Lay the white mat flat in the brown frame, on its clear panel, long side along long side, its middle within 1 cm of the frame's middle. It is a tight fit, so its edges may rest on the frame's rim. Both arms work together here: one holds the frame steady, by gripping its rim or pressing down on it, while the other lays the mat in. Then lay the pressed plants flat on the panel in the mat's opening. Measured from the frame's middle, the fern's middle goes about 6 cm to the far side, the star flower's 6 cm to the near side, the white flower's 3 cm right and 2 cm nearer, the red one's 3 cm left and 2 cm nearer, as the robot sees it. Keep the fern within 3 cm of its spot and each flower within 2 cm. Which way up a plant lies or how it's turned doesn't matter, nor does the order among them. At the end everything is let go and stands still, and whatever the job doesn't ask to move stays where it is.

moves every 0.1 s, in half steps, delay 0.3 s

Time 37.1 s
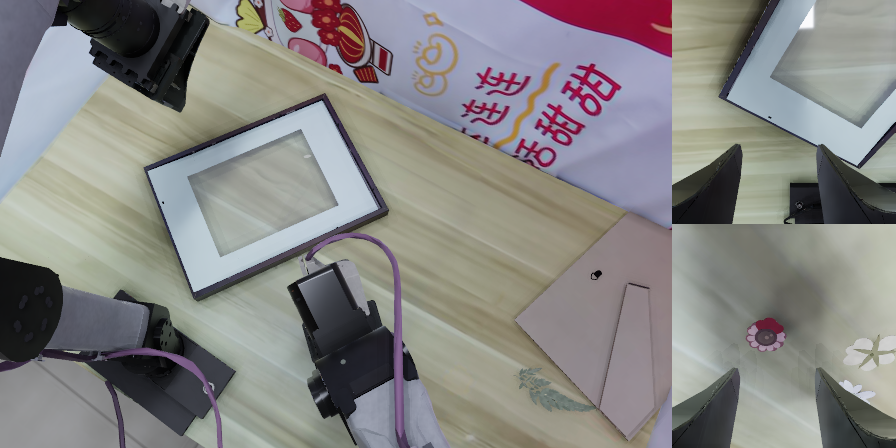C572 R508669253497598518596497529042 L453622330519594528583500445042

R490478521510500506500
R495488512
R497496504
hold
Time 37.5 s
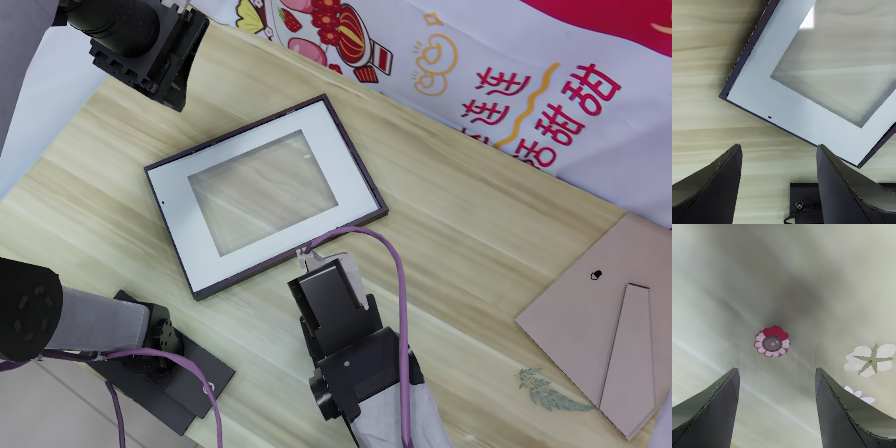C572 R506666256494597523596499529042 L453622330519594528583500445042

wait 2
R498510496 L486496503500498500500
R497522495 L471490504500496500500
R499536489 L447478507502492499500
R504550478494500497500 L433472510502494499500
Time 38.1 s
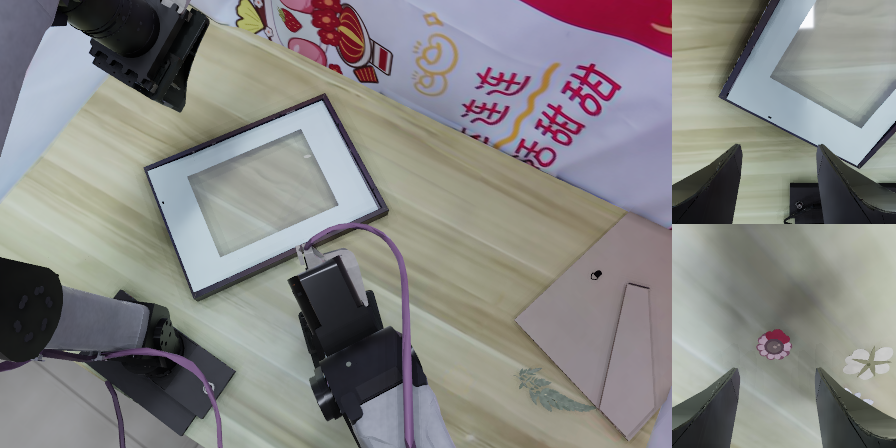C572 R506665257493597525596500529042 L452622330519594528584499445042

R511552469490502494500 L446478510504498498500
R513552469487502493500 L447480511504500498500
R511550469486502491500 L445478511503500496500
R511552469485502492500 L441476512503498496500
